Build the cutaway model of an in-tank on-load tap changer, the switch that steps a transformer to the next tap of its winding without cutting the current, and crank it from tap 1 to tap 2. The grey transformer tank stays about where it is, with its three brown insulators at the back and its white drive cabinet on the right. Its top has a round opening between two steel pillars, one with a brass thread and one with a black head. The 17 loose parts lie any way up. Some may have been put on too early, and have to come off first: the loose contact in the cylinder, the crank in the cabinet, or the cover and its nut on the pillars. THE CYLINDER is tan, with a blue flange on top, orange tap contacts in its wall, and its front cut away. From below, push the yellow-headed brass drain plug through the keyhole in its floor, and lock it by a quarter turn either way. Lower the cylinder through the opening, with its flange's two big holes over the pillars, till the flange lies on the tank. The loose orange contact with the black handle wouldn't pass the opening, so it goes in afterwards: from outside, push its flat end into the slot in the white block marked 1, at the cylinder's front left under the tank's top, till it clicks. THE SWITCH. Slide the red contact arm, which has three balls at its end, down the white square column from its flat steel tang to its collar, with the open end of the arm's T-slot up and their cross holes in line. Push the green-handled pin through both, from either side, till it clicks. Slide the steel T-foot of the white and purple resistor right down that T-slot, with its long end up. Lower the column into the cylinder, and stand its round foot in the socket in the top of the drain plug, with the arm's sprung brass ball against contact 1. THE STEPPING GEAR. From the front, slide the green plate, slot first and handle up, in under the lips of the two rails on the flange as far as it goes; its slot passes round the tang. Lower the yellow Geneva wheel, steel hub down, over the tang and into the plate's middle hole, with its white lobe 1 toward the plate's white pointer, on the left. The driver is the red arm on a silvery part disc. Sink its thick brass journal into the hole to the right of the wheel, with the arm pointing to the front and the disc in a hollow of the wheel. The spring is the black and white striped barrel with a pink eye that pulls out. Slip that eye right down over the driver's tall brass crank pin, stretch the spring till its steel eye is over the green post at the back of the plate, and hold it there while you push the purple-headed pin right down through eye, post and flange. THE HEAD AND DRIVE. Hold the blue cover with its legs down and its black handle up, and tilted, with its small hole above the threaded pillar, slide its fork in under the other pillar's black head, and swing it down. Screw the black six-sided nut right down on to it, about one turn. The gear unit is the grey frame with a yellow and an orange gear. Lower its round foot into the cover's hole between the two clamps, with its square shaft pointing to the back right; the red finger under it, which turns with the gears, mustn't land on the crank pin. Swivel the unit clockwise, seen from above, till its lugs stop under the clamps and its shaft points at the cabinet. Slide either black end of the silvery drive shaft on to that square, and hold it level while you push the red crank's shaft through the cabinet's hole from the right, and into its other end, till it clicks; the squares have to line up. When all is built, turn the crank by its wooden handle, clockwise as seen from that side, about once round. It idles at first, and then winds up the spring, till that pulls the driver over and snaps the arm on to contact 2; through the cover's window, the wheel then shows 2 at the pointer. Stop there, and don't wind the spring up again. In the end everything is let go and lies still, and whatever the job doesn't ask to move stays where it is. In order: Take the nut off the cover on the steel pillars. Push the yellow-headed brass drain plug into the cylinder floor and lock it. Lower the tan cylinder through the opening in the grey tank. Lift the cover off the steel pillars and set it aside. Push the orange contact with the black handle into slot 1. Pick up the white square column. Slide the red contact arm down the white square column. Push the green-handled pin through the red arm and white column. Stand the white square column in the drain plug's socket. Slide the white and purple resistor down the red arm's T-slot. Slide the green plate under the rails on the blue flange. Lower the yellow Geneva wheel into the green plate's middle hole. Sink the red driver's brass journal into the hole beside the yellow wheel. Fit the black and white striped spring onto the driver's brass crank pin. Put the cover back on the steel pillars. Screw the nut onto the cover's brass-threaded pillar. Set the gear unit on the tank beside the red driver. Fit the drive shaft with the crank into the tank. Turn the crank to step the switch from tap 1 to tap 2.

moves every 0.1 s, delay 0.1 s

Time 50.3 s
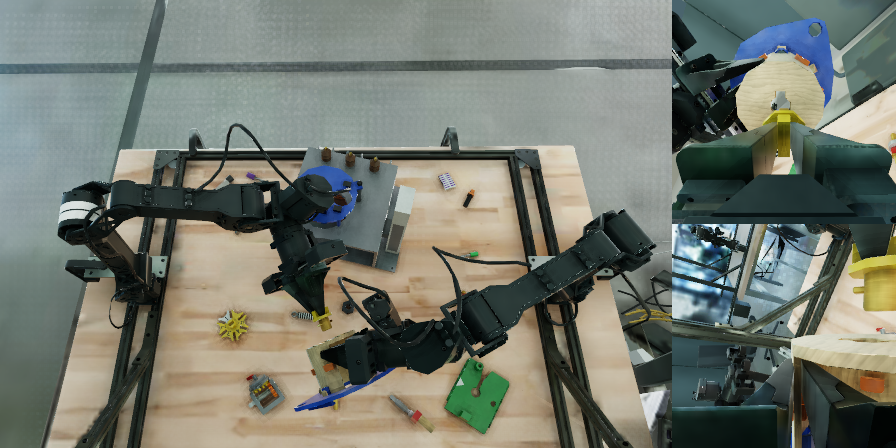C564 R492685278406535497532588535004 L491690295537520410441580493009

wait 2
L500499498
L501499496501500500492
L501498497
L500497497
L500498497501500500492
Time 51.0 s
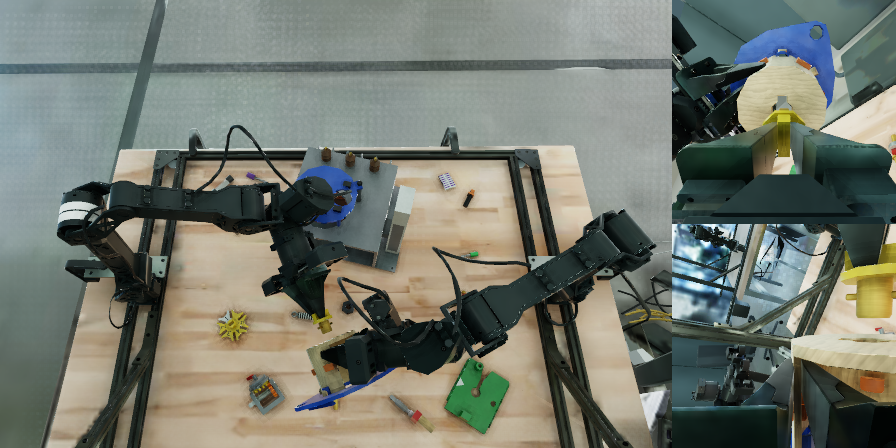C564 R492685278407535497532588535004 L491690293537521410441580494009

L501498497
L501500496
L502500497
L502501496
L502501496
